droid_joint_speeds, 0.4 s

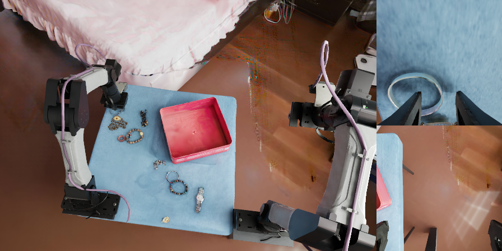R joints -14 74 90 -78 -5 -11, 278 -360 312, 47 -2 -88, -2 -100 1, 90. L joints 1 125 87 -52 0 1, 405 316 21, 1 0 -100, -1 -100 0, 31. Camera -104 -30 908, 46 3 -89, 11 -99 2

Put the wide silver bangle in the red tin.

[0.00, 0.00, 0.00, 0.00, 0.00, 0.00, 0.00, 0.00, 0.00, -0.01, 0.02, 0.00, 0.00, 0.67]
